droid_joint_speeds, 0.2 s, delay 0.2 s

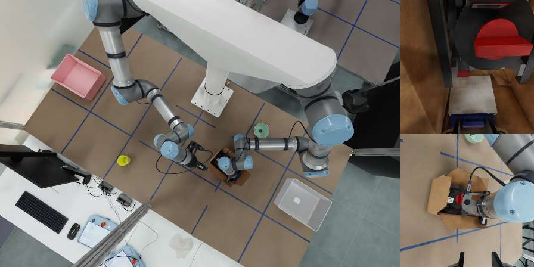R joints 38 -22 73 -57 127 267, 502 207 340, 1 64 -77, 0 77 64, 42. L joints -38 -106 -109 -70 -92 46, 458 465 99, 12 54 -83, -98 21 0, 42. Camera 445 151 1362, -10 -6 -99, -50 87 0

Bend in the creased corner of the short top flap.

[0.00, 0.00, 0.00, 0.00, 0.00, 0.00, 0.51, -0.07, 0.06, -0.48, 0.23, 0.04, 0.28, 0.52]
